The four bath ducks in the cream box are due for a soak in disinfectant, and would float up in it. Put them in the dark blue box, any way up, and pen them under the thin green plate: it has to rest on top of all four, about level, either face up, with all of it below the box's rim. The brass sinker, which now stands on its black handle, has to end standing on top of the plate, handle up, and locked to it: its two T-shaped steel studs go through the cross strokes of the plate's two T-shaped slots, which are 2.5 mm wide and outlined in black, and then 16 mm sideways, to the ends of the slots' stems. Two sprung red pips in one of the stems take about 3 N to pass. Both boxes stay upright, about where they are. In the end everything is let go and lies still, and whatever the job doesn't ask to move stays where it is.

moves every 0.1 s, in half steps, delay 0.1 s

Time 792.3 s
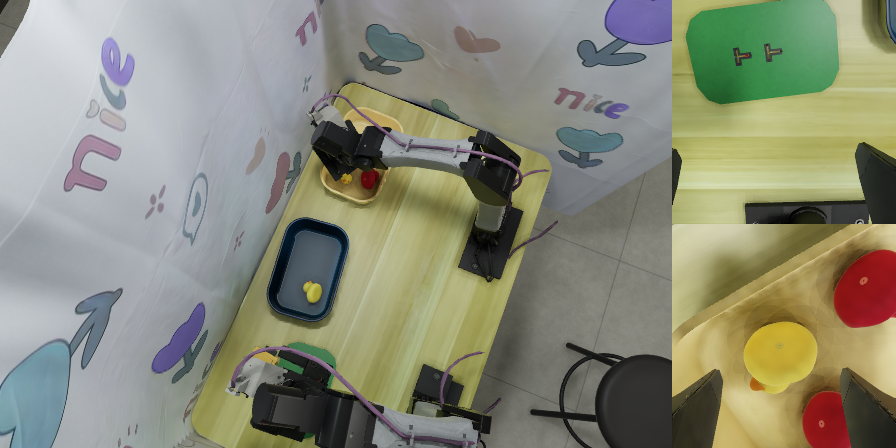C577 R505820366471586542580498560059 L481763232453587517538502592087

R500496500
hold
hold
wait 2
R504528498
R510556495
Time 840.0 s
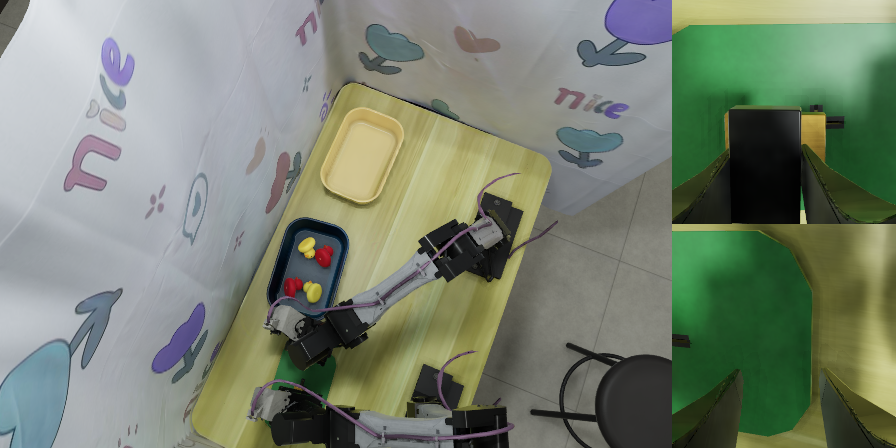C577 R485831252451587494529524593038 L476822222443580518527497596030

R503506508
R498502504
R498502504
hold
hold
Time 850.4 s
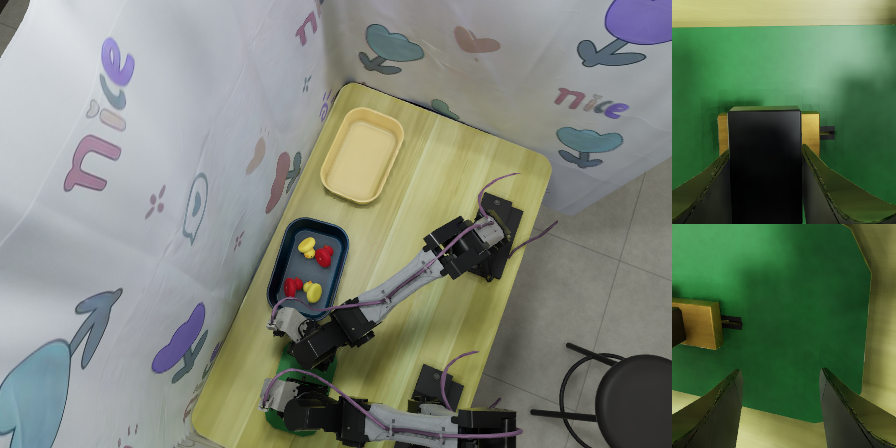C577 R485828247447583483529536589038 L478826226437576518527499596030

R495506511508502501500
R495506511508502503500
R495506509506502503500
R497508508506500501500
R499508506
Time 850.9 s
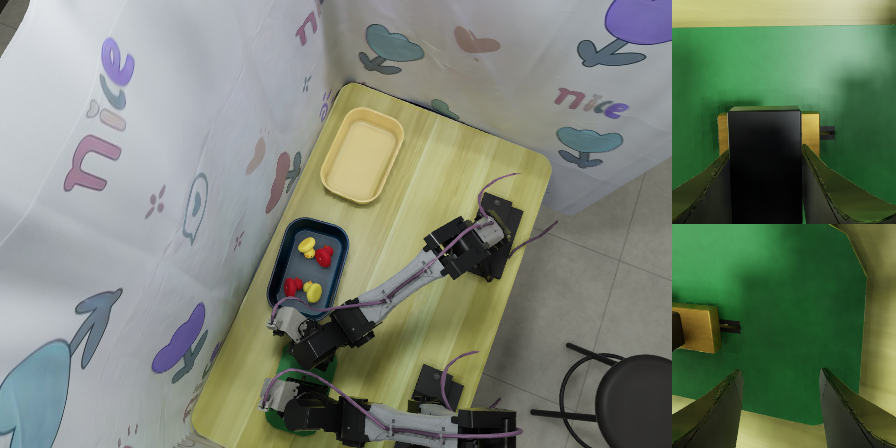C577 R485828247446583485530535589038 L478826226437576519527499596030

R498508504
R500506502
R500506500
R500506500
R500506500
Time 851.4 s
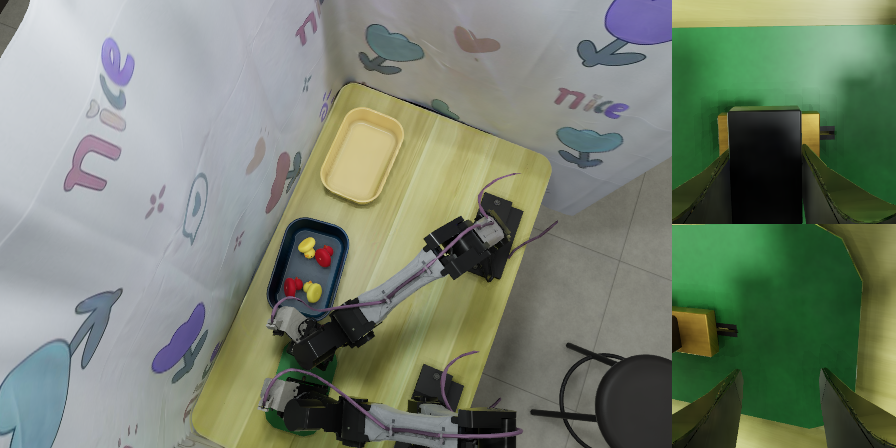C577 R484827248446583486529534589038 L478826226437576519527499596030

R500508500
R502508500 L498498496
R502508500 L498498496
R502508500 L498498496
R502506500 L498498496
L498498496
L498498496
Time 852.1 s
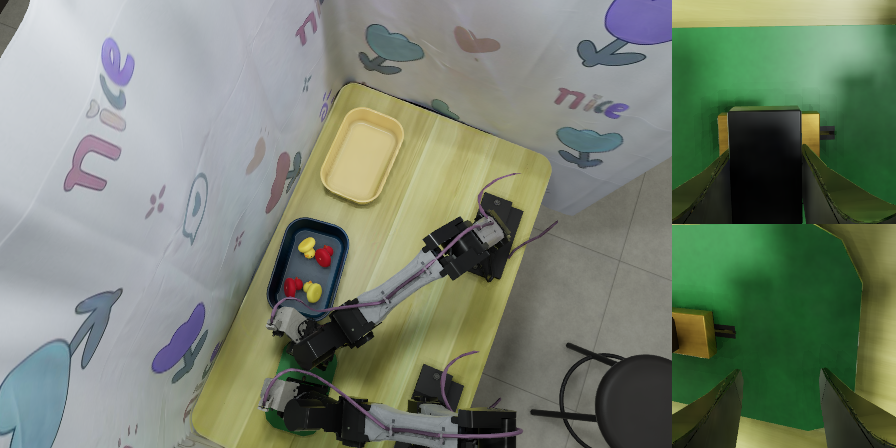C577 R484828248446583486529534590038 L478826226437576519527499596030

L498498496
L498498496
R510498521512500495500 L498498496
R522494542525500489500 L498500496502498498490
R516498537521500494500 L498500496
R500502522510500503500
R497518510504500504500 L498498498504498498490
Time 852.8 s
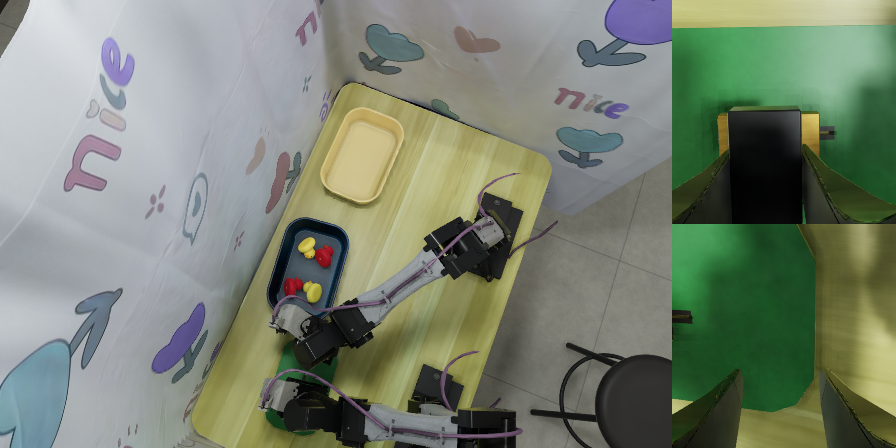C577 R488829253452587494530523593038 L478826226438576520528498596030

R499532508
R503548512
R505560512506502497500
R505554512506502495500 L498500496
R505542512506502495500 L498500496
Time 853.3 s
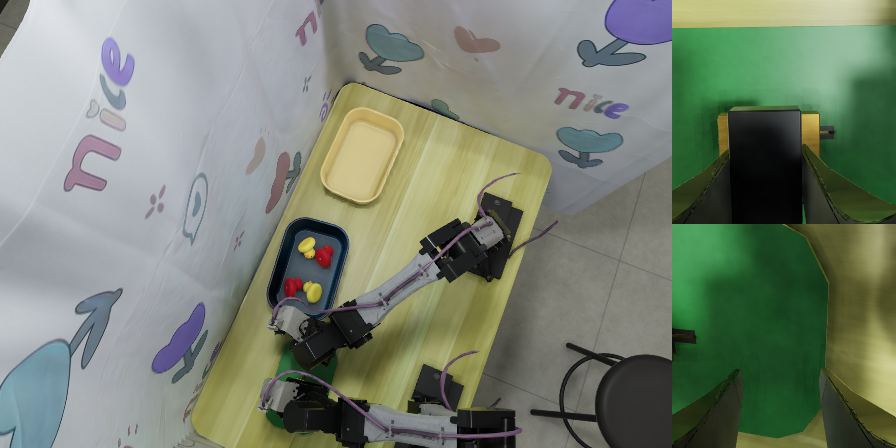C577 R486833252449586493530524592038 L478826227438576521528496596030

R505526510 L497500494
R503516510 L497500494
R503512510 L497500494
R503512510 L498500496
R503512508 L497500494
R503512510 L497500494
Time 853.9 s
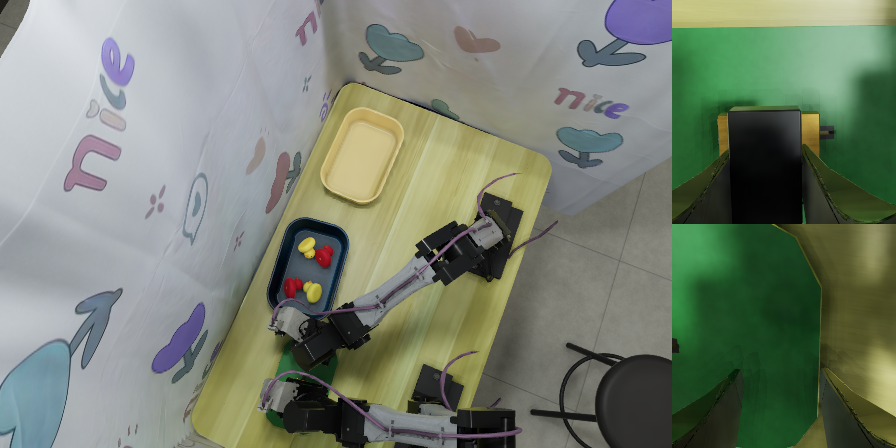C577 R486836252450587494530523593038 L478826227438576521528496596030

R505514510 L497500494
R507512507 L497500494
R507512507 L497500494
R507508511 L498500496
R507504513 L497500494
R508504515 L497500494
R510504515 L497500494
R511508513 L497500494
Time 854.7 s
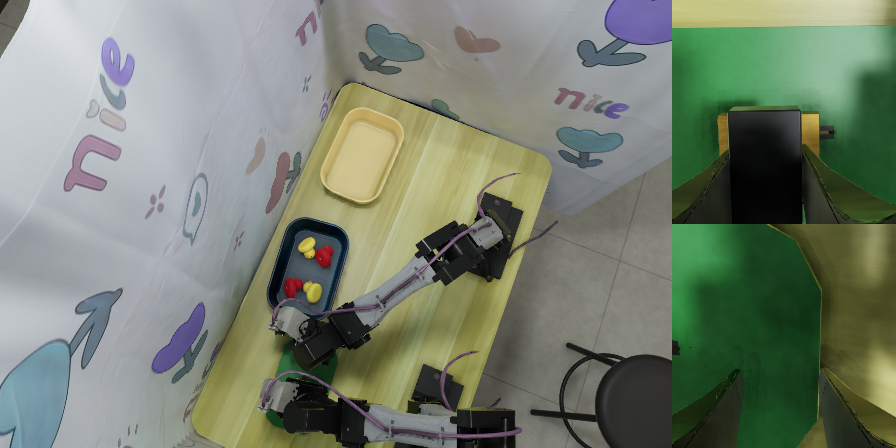C577 R486836252450586494530523593038 L478826227438576521528496596030

R511510509 L498500496
R506504503 L497500494
R506504503 L497500494
R504504504 L497500494
R505504506 L498500496
R505504506 L498500496
R505504506 L497500494
R505504506 L497500494
R505504506 L497500494
R504504504 L497500494
R504504504 L497500494
R502502496496500500500 L498500496
R501498488492500501500 L497500494
R503498486490500499500 L497500494
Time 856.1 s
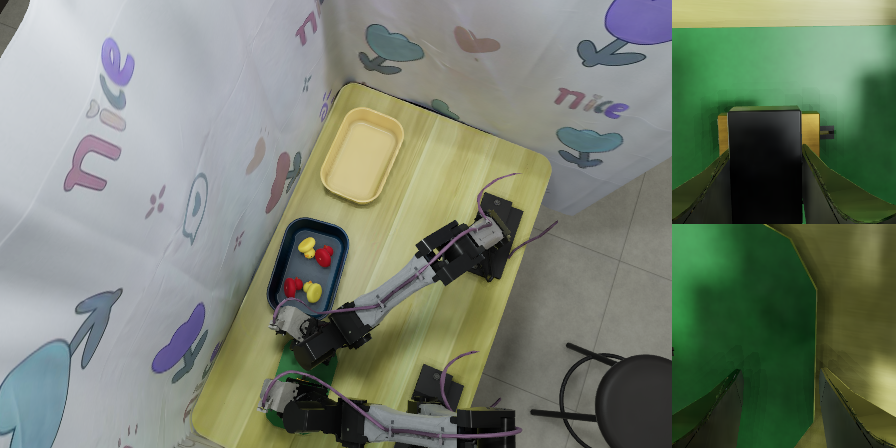C577 R486836252449586494530524592038 L478826227438576521528496596030

R505496485490500497500 L497500494
R503496486490500497500 L497500494
R503494486490500497500 L498500496
R502490484490500499500 L498500496
R502486484488500499500 L497500494
R502484484488500499500 L497500494
R502482484488500499500 L497500494
R502482484488500499500 L497500494
R502484484488500499500 L497500494
R502482484488500499500 L497500494
R502482484488500499500 L498500496
R502484484490500499500 L498500496
R502484484490498499500 L497500494
R501484486490498501500 L497500494
R501484488492498501500 L497500494
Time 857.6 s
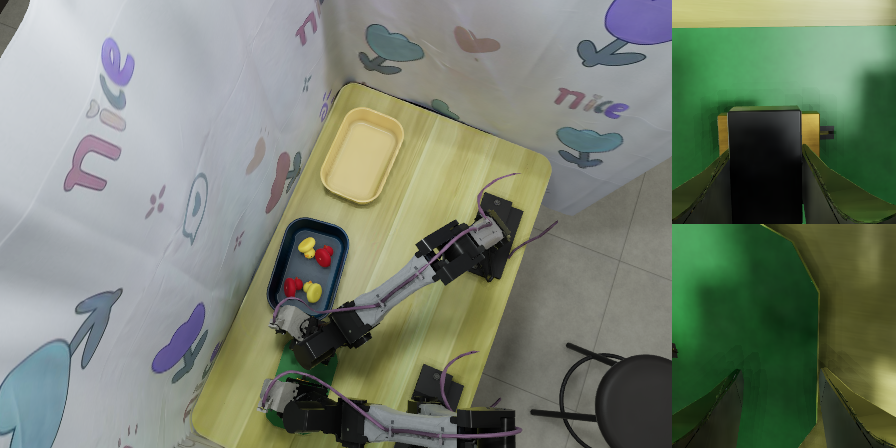C577 R486836252450586493531526592038 L478826227438576521528496596030

R499486490 L497500494
R497486490 L497500494
R497486490 L497500494
R497486490 L497500494
R497486492 L498500496
R497486492 L497500494
R495482492 L497500494
R493478493499500506500 L497500494
R491474493497500506500 L498500496
R491470495497500508500 L498500496
R489468493497500508500 L497500494
R489464495497500508500 L497500494
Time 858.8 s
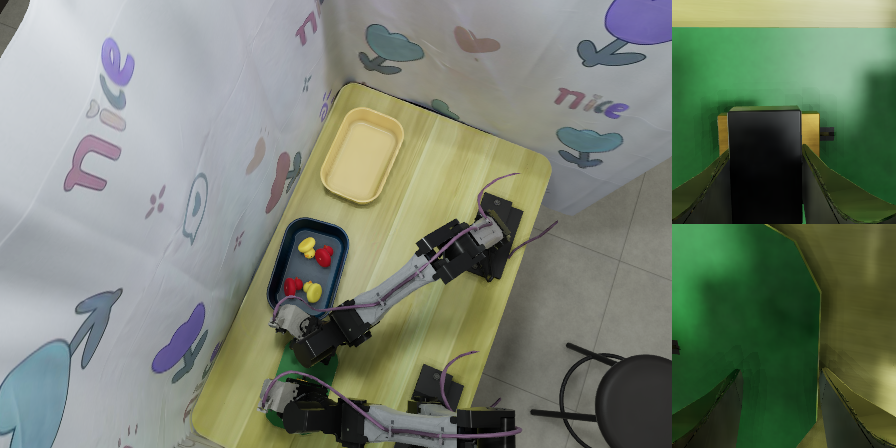C577 R486835251450586491531528591038 L478826227438576521528496596030

R490466497499500508500 L497500494
R489484511507502507500 L497500494
R490500519511504505500 L497500494
R490502521513504505500 L497500494
R490504523515504505500 L497500494
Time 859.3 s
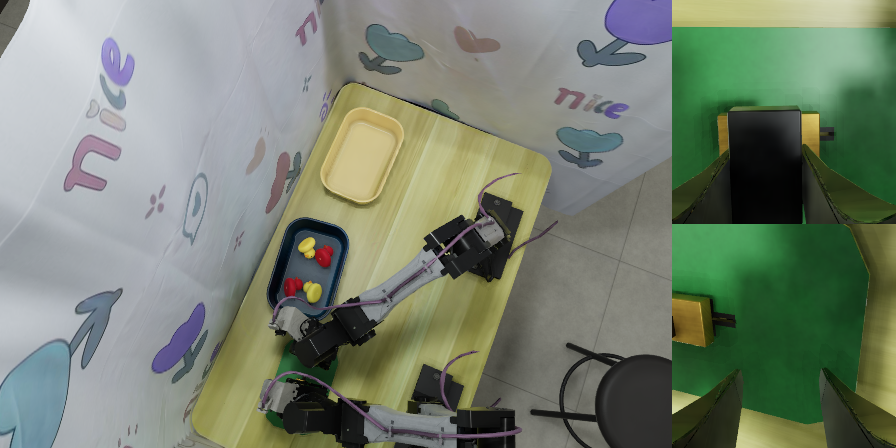C577 R486829248448584483528536589038 L478826227438576521528496596030

R490506523515504505500 L497500494
R489508525515504505500 L497500494
R489510525515504505500 L497500494
R491510525515504505500 L497500494
R491510525515504505500 L497500494
R491510525515504505500 L497500494
R490510523514504503500 L497500494
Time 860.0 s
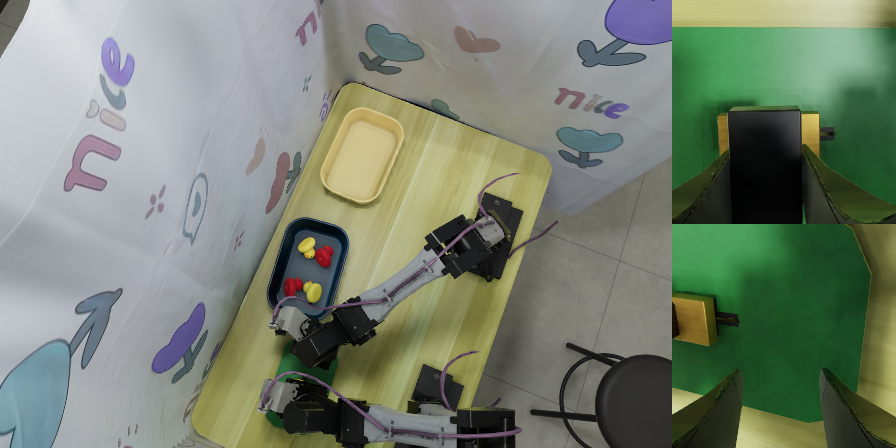C577 R486828248447583484528535589038 L478826227438576521528496596030

R492508519512504503500 L497500494
R493508513508502501500 L497500494
R497508506 L497500494
R498508504 L497500494
R500510502 L497500494
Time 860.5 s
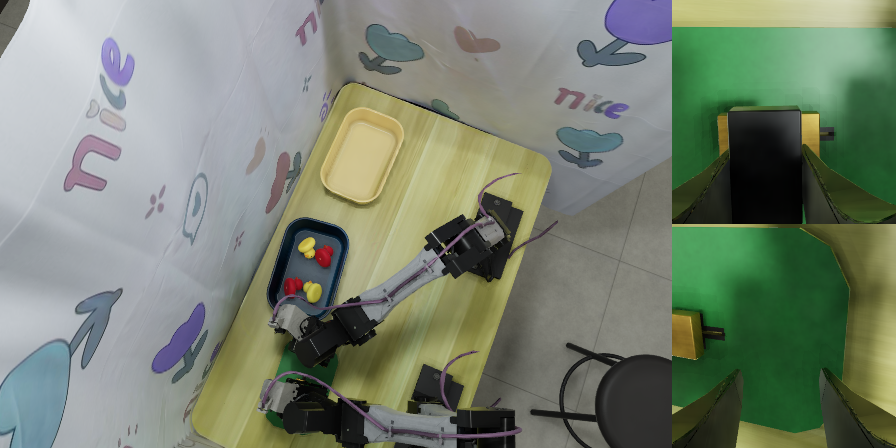C577 R485828250445583489528531591038 L478826227438576521528496596030

R502510500 L497500494
R502510500 L497500494
R502510500 L497500494
R502510500 L497500494
R502510500 L497500494
R502510500 L497500494
R502508500 L497500494
R502504498 L497500494
L497500494
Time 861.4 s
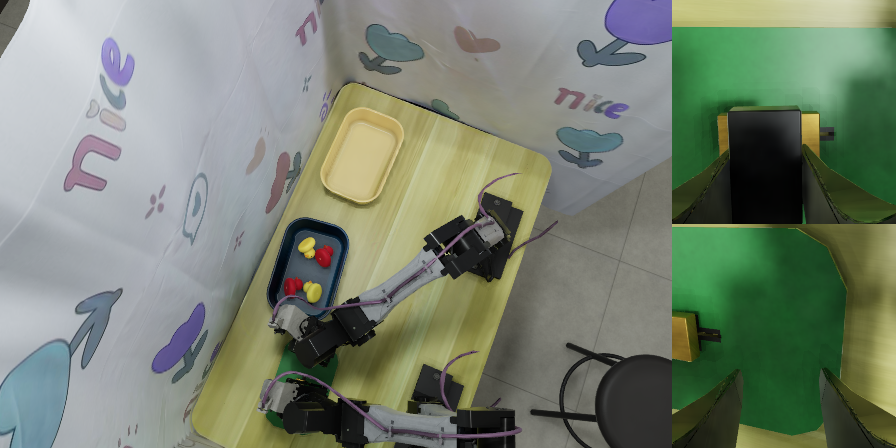C577 R485829250446583489529531591038 L478826227438576521528496596030

L497500494
L497500494
R512500515507502493500 L499500494500498498490
R523500532517506486500 L501498492
R519504526513506491500 L503498494
R506506516506504501500 L505498493
R499518510504504504500 L505500491
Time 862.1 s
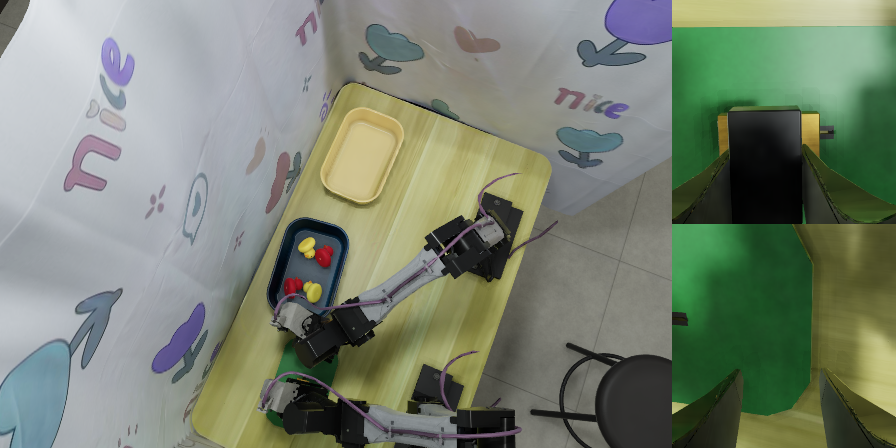C577 R489830254451587495531523592038 L478826227439576523529495596030

R501532510 L503500492
R505544512504504500500 L503500490
R507554513506504497500 L501500490
R507548513506504495500 L501500490
R505538512506504497500 L501500490
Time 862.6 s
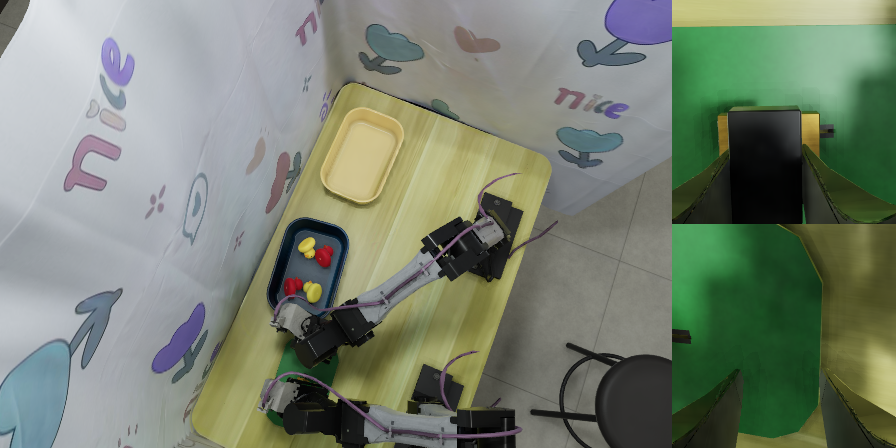C577 R487834253450586494531524592038 L478826227439576523529494595030

R503524510 L501500490
R505518510 L501500490
R505516512 L501500490
R505516512 L501500490
R505516512 L501500490
R505516512 L501500490
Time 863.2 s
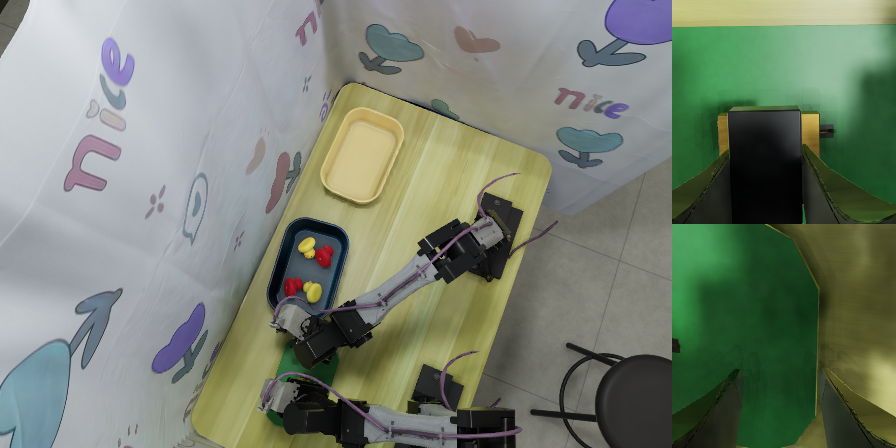C577 R487835253450586495531524592038 L478826227439576523529494595030

R507514511 L501500490
R505510508 L501500490
R502504504 L501500490
R502504502 L501500490
R502504502 L501500490
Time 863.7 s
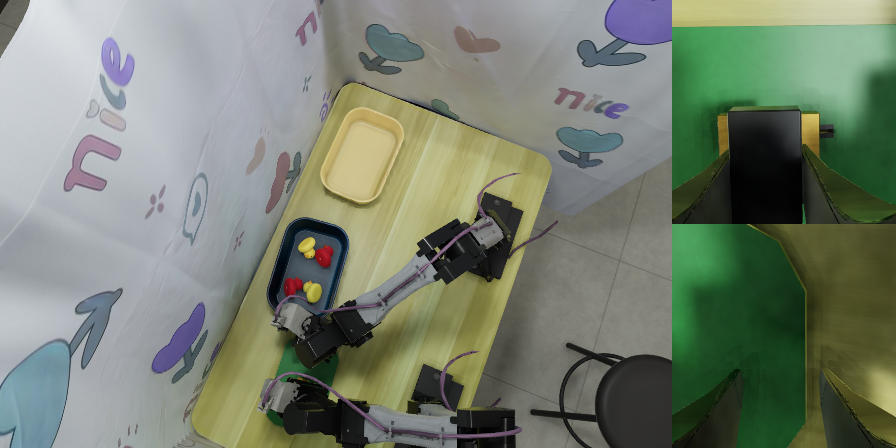C577 R487837254450586497532522592038 L478826227439576523529494595030

R502504502 L501500490
R504504502 L501500490
R504504502 L501500490
R501500492494498499500 L501500490
R498498480488498499500 L501500490
R500496476486498499500 L501500490
R503494474484498498500 L501500490
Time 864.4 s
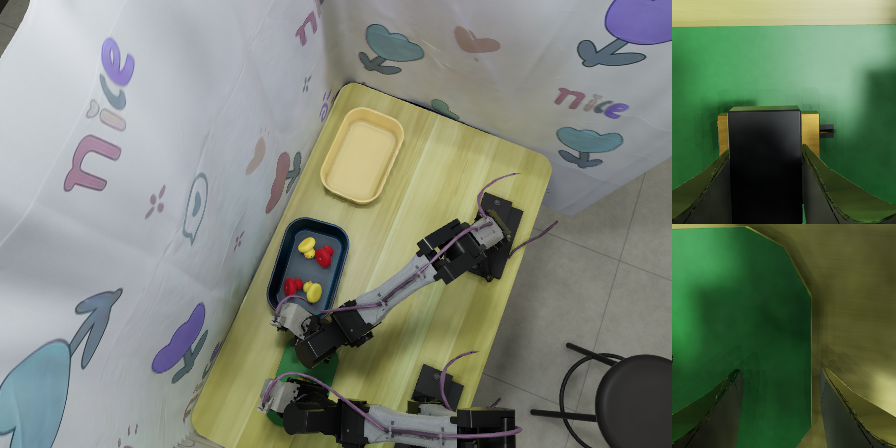C577 R486836253448585496533524591038 L478826227439576523529494595030

R504494477487498495500 L501500490
R506496479489496495500 L501500490
R504492479490498497500 L501500490
R504490481488498497500 L501500490
R502486482488498499500 L501500490
R502480480488496499500 L501500490
R502480480488496499500 L501500490
R502478480488496499500 L501500490
R502478480488496499500 L501500490
R502478480488496499500 L501500492
R502478480488496499500 L501500490
R502478480488496499500 L501500490
R502478480488496499500 L501500490
R502478482488498499500 L499500492
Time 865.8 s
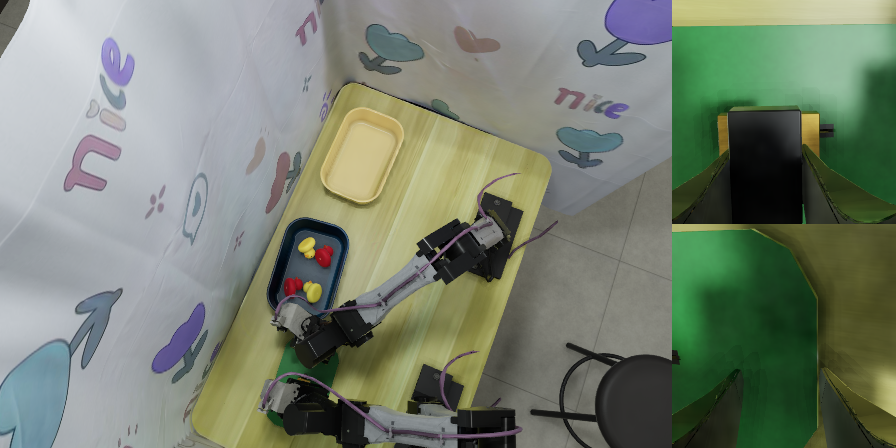C577 R486836253448585494533526591038 L478826227439576523529494595030

R500480484490498501500 L499500492
R500480484492498501500 L499500494
R499480486494498503500 L499500494
R497480488494498503500 L500500496
R495482490496500504500
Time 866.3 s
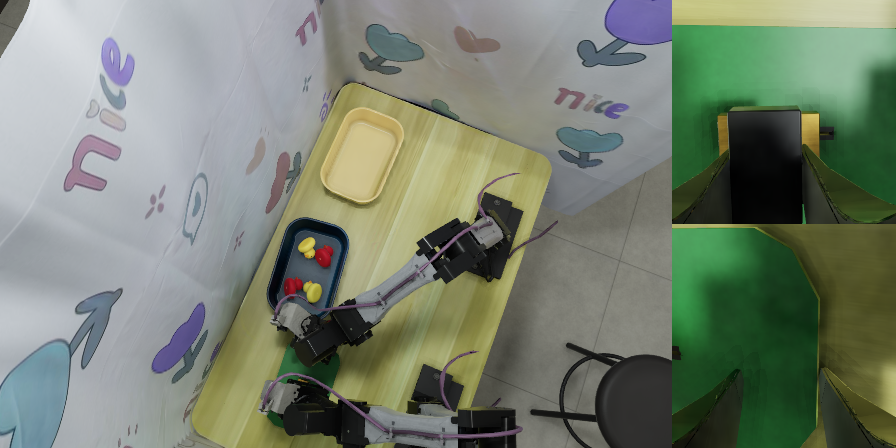C577 R487836252450586492533528590038 L478826226439576522528495596030

R493482493
R493482495
R493484495
R493484495
R494484497
R494486497
R496496502
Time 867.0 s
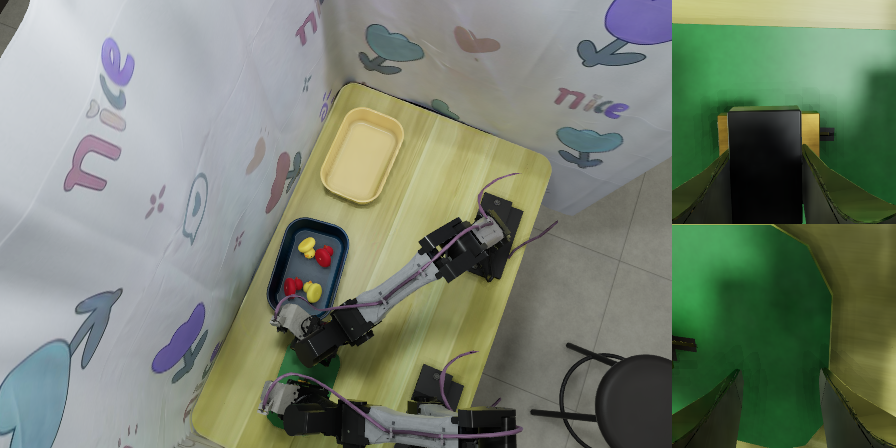C577 R487833249449585487532533589038 L478826226439576521528495596030

R498522520510502497500
R501536526512502495500
R501536526512502495500
R502534522512502495500
R504534520510500495500
R504532516508500495500
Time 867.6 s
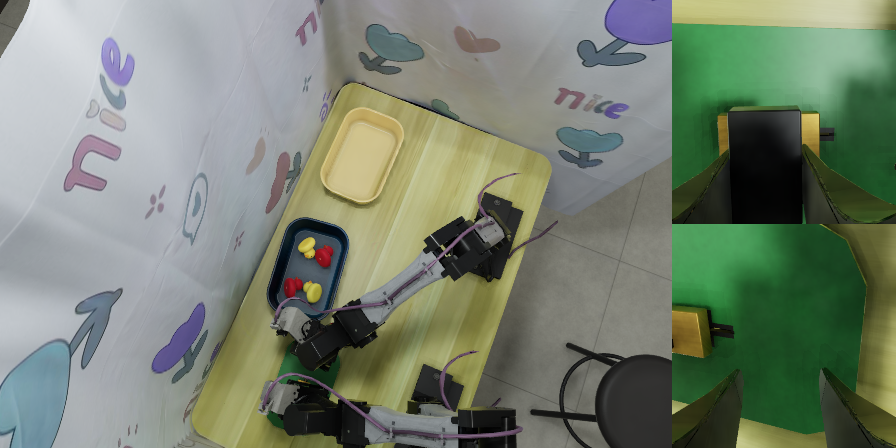C577 R486830248447584486531534589038 L478826226439576521528495596030

R503526514506500495500
R503518512
R503512510
R501506508
R500504504
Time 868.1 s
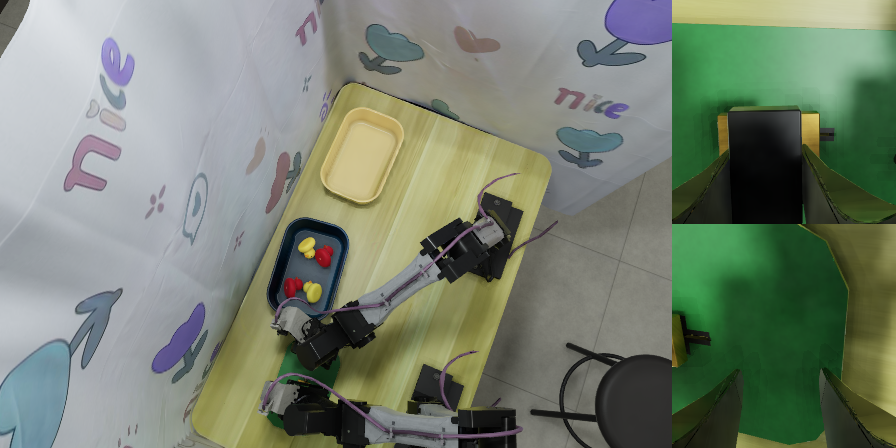C577 R487833249449585489531531590038 L478826226439576521527495596030

hold
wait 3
R509482489
R518464482
R542454494500502498500
R555438504496504498500
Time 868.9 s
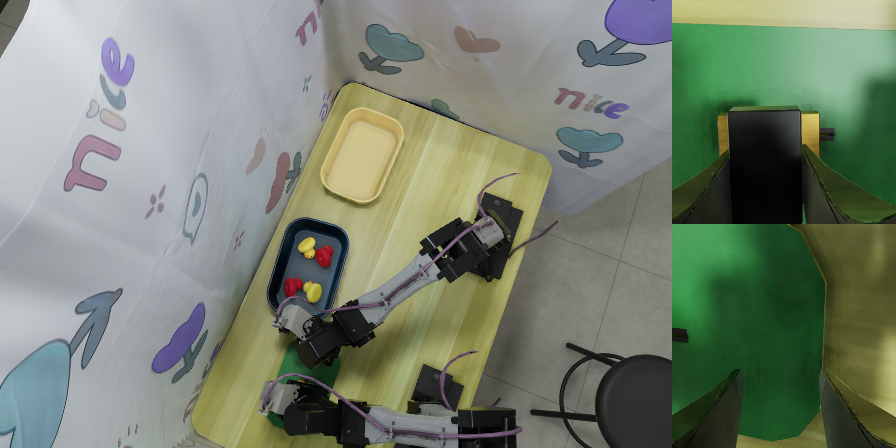C577 R489835251452587491533527590038 L478826226439576521527495596030

R575432522492506497500
R582430536489508495500
R585440545487508491500
R585452545487508487500
R575464546487506487500
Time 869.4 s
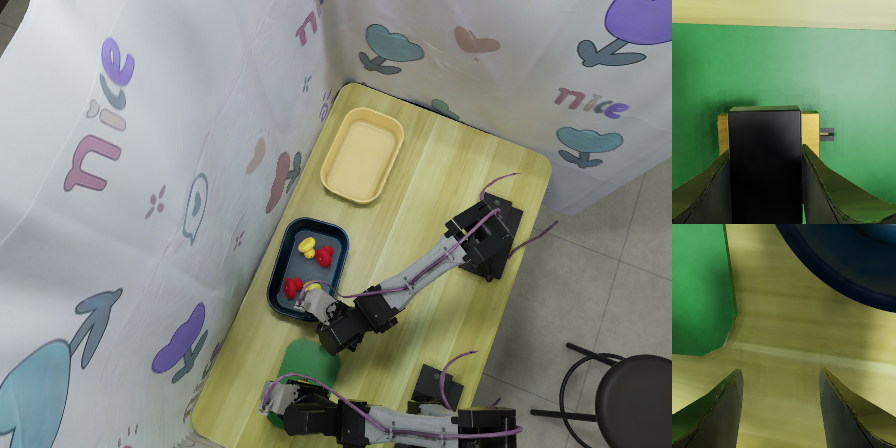C577 R505830261459591495537522590038 L478826226439576521527495596030

R563472550487508489500
R558480550487506491500
R556484551487504493500
R551488549487502495500
R547490547487500495500
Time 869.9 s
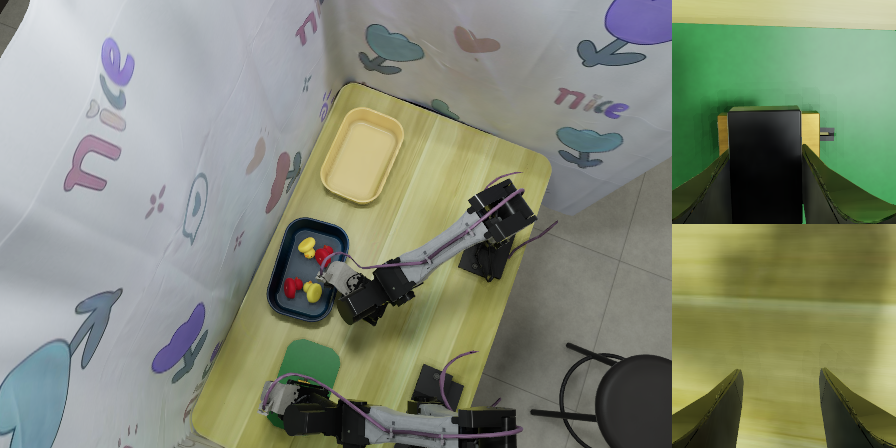C577 R520831277468595496546519587038 L478826226439576521527495596030

R543490546488500497500
R541492546488498497500
R541492546490498499500
R539494546490496499500
R525488524490496501500
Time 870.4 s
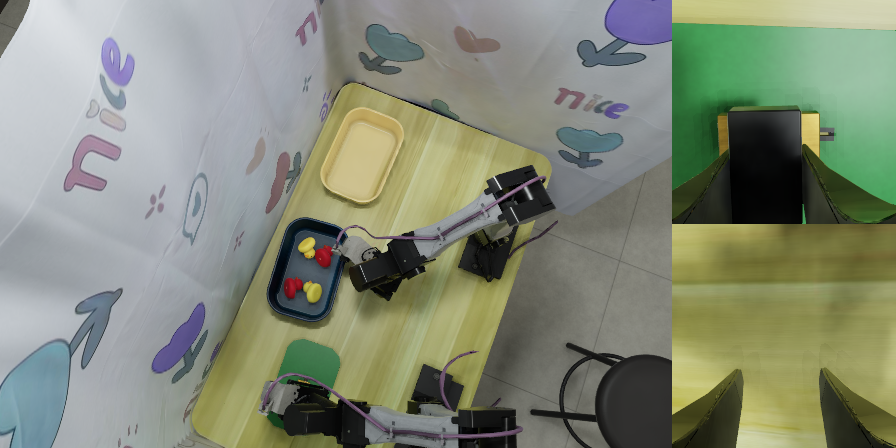C577 R529833289473596496550518585038 L478826226439576521527495596030

R508482503490494503500
R501480488490494505500
R499480486490494505500
R499480488490496505500
R499480488490496505500
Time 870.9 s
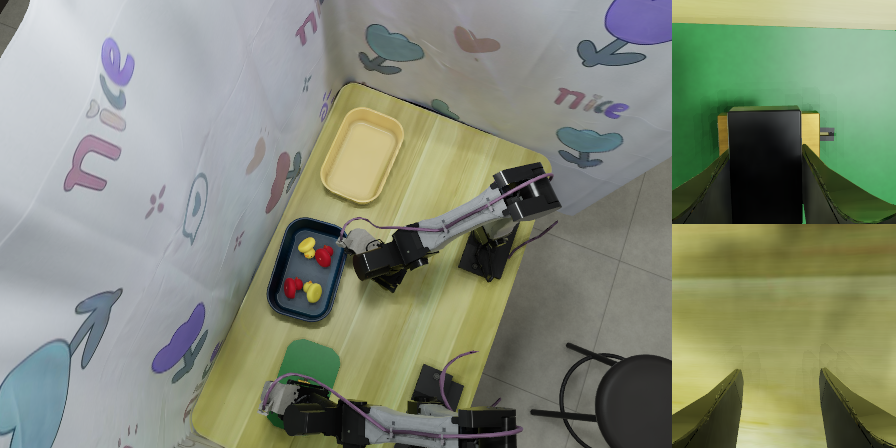C577 R531834292474596494549518585038 L478826226439576521527495596030

R499484490492498505500
R499492494
R500498496
hold
hold
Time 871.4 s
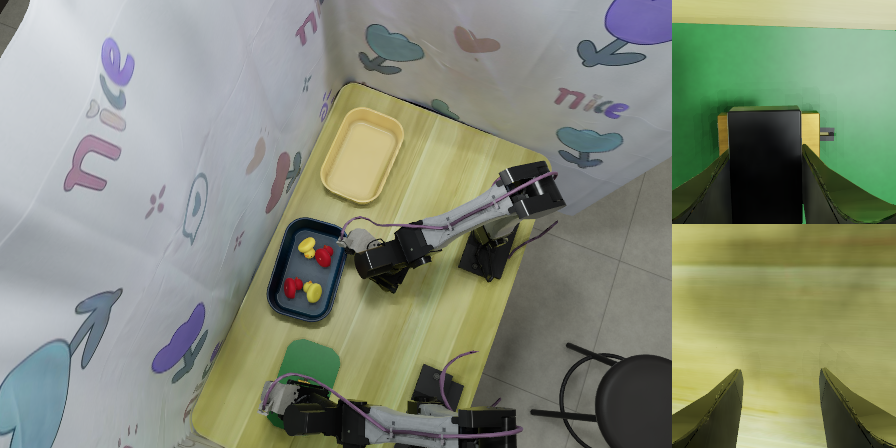C577 R531832291472596491548522585038 L478826226439576521527495596030

hold
L514502503500502500490
L531502505502504500490
L541504508502506500490
L543504512502508498490
L546504515504508498490
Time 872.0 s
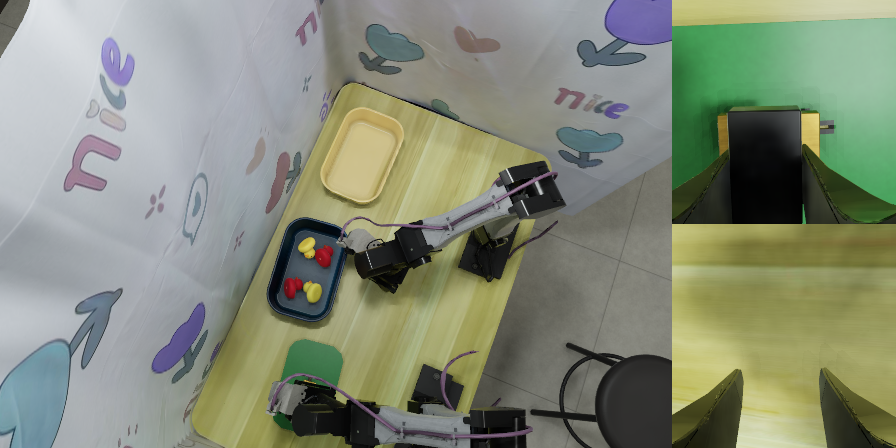C577 R531832291472596491547522585038 L483826226438576521527495596030

L548504517504510498490
L548504519506510495490
L548502521506510495490
L547502527506512495490
L547506531506512497490
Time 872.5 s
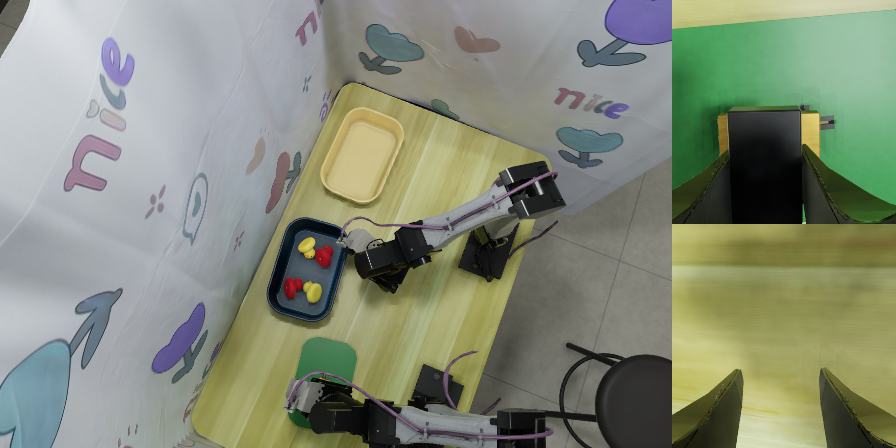C577 R531832291472596491547522585038 L492826227439576523530495595030

L544504536506510497490
L542504538506510497490
L541504544506508495490
L539506546506506495490
L539508550506504495490
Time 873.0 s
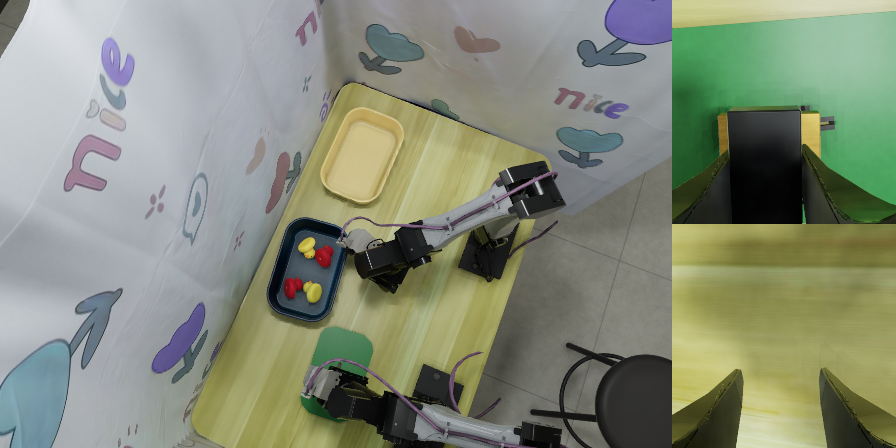C577 R531832291472596491547522585038 L500826234441575528537494593030

L537504550506502495490
L535504551506502495490
L533502551506500495490
L533502551506500495490
L534500553507498493490
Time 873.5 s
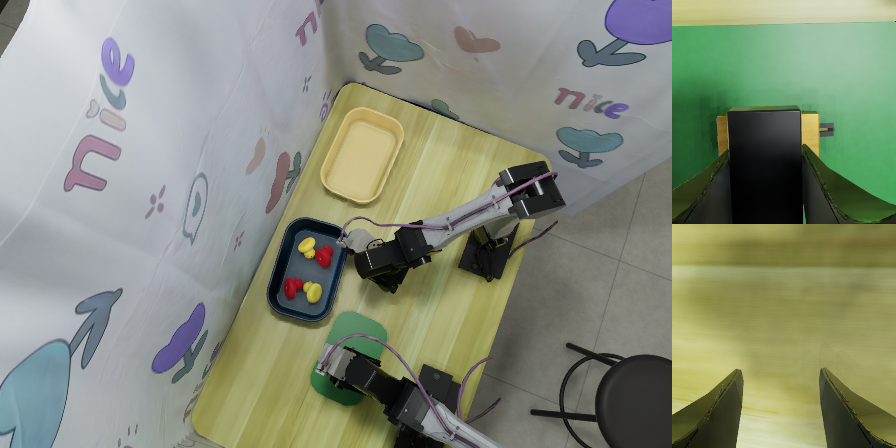C577 R531832291472596491547522585038 L507826244441575531543496590030

L532498557507498493490
L532494559509498491490
L525492548511498491490
L523490546511498491490
L523490550511500491490
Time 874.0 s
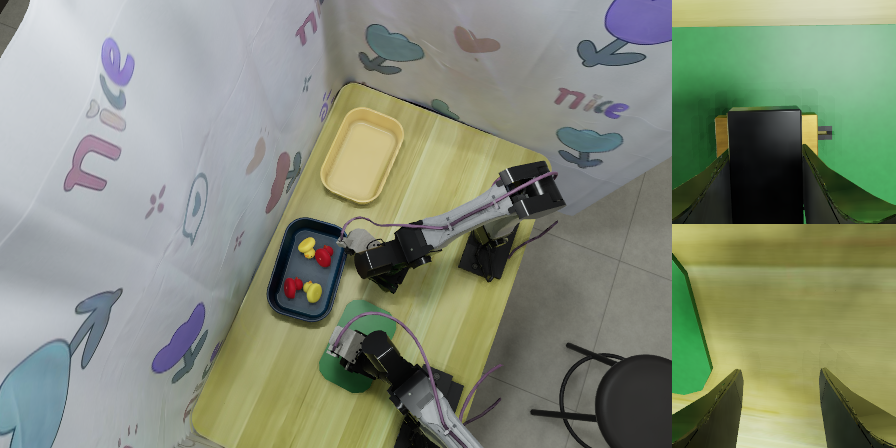C577 R531832291472596491547522585038 L512826251441575530544498590030

L524488554511504491490
L516488543511502493490
L516488541511504493490
L516486543511504493490
L517484545511506493490
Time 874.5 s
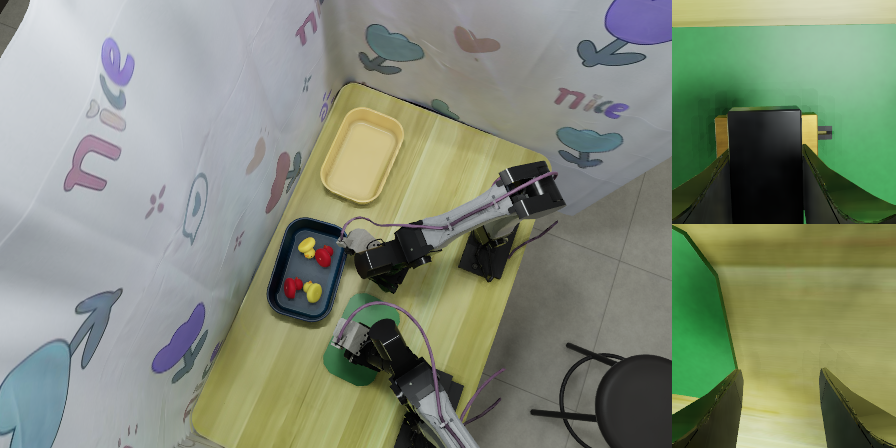C577 R531832291472596491547522585038 L514826255441575530543498590030

L517482545511506493490
L515480545511506493490
L515480547512506495490
L512480541514506495490
L510480535514504495490
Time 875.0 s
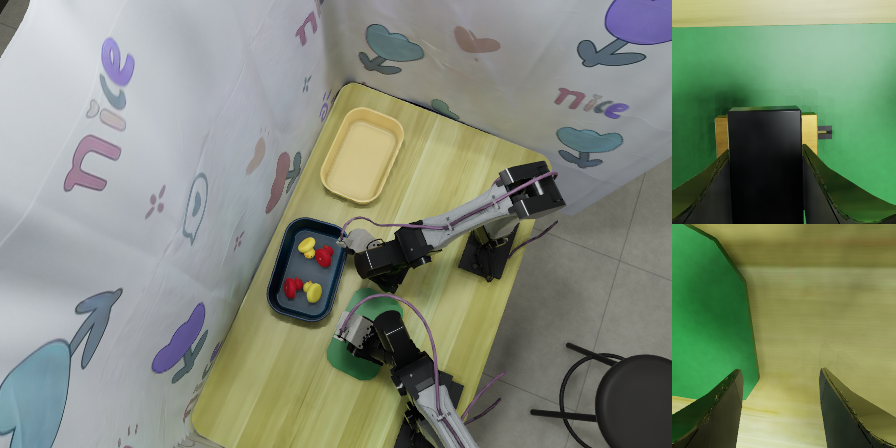C577 R531831291472596491547522585038 L516826258442576530544498590030

L507478533514504495490
L507478533514504495490
L507476533514504495490
L500500500500500500490
L500500500
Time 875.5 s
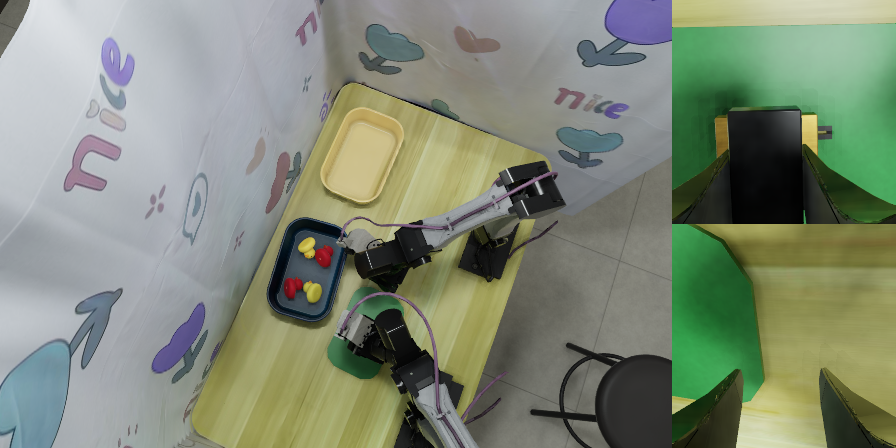C577 R531831291472596491547522585038 L516826258443576530544498590030

hold
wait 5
R493504489500496500500 L500500500502500498490
R484508480502492500500 L500500498506500497490
R479516468502492498500 L498500496508500497490
R474520460 L500502498508502497490
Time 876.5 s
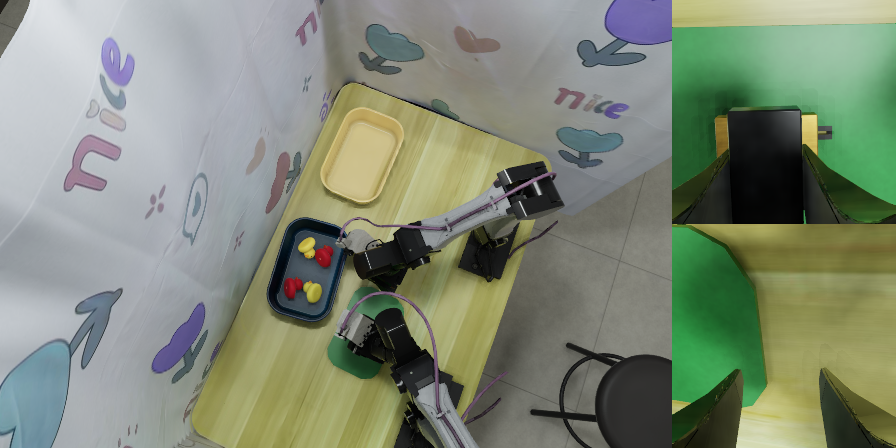C577 R530833290473596491547522585038 L516826258443576530544497590030

R472516461 L500502498508502497490
R477514468 L498502498508502497490
R482512478 L498502498508502497490
R484512482
R486508485
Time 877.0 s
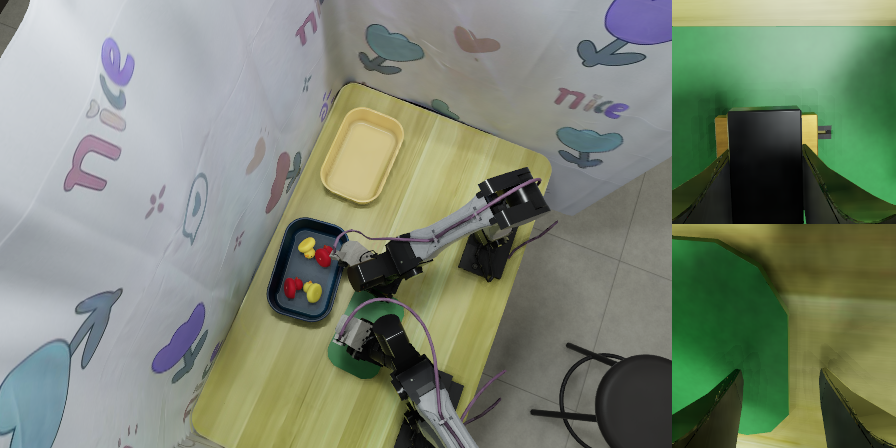C577 R528837285474596490544522587038 L516826258444576533543492590030

R489506489
R491506491
R493506493
R493506491
R493506493
R495506494
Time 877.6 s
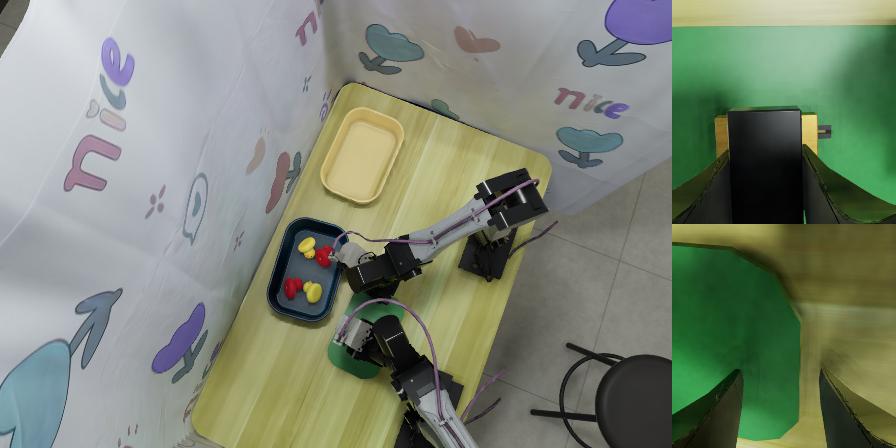C577 R527837284473595489544523587038 L516826258444576534543492590030

R498506500
R500506500
R500506502
R502506504
R502506504
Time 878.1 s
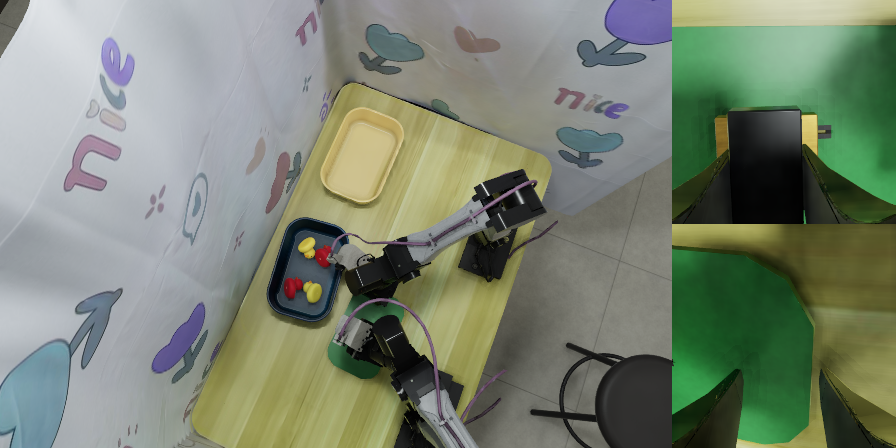C577 R526837283472595489545523587038 L516826258444576534543492590030

R502504504
R500504498500500500500
R497504492496500500500
R495504488494500501500
R496504484490500501500
R499504486492500501500
R499504488492500499500
R501506490494500499500
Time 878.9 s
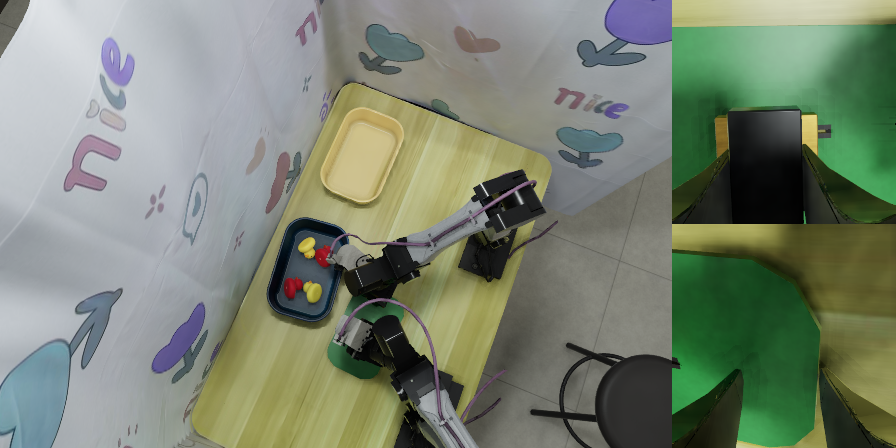C577 R525837283471595488545524586038 L516826258444576534543492590030

R499506490494500499500
R501506490494500499500
R499504490494500499500
R499506490494500499500
R499504490494500499500
R499504490494500499500
R499506490494500499500
R496502484490500501500
R494498481488500503500
R494496481488500503500
R496492482488500503500 L502502504
R498490484488500501500 L502502504
R498490484488500503500 L502502504
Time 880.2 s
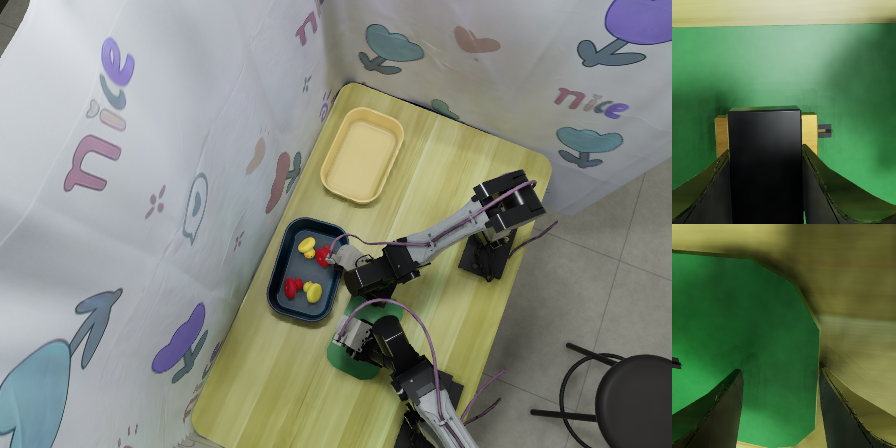C577 R524837282470595488544525586038 L516826257443575533543493590030

R498486484488500503500 L502502504
R498484484488500503500 L502502504
R498482484488500503500 L503502506
R498482484488500503500 L503502506
R498482484488500503500 L503502506
R498482484488500503500 L503502506
R498482484488500503500 L503502506
R498482484488500503500 L503502506
R498482484488500503500 L503502506
R498482484490498503500 L503502506
R497484486490498503500 L503502506
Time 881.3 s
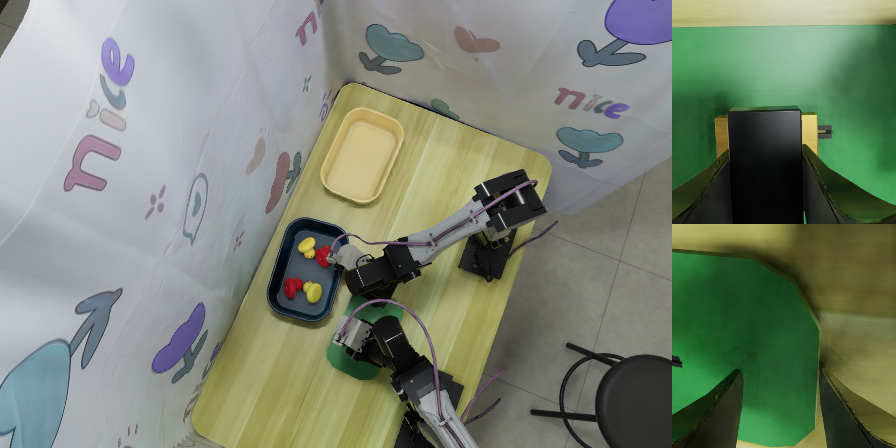C577 R525837282470594487545527585038 L515826257443575533543494590030

R497488488492498503500 L505502506
R497490490494498503500 L505502508
R497490490494498503500 L505502508504502498490
R499488488492500501500 L505502508504502498490
R501486488492500501500 L505502508506502497490
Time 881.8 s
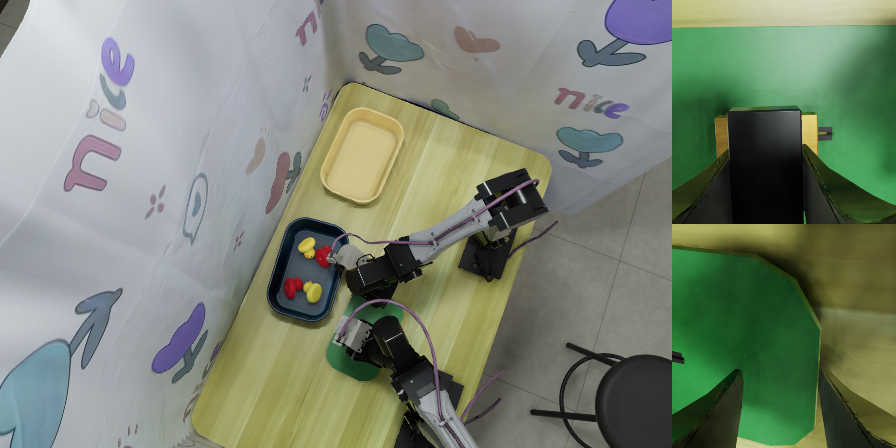C577 R524836281469594485544528585038 L515826257442575532543495590030

R501486490492500501500 L505500508506502495490
R503486490494498501500 L505502510506502495490
R503488492494498501500 L507502511506504495490
R503490494 L507500511508502495490
R505498508 L507500511508502495490
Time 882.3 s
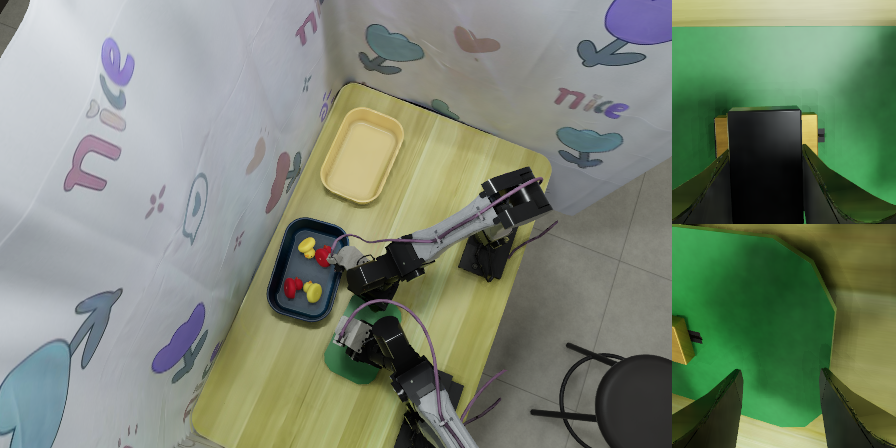C577 R524833278467592478544535583038 L515826256442575532543495590030

R503502514508500499500 L507502509506502495490
R502506518510500499500 L507502509506502495490
R502508520512500501500 L507502509506502495490
R500510522514500501500 L507502509506502495490
R500510524514502501500 L507502507506502495490
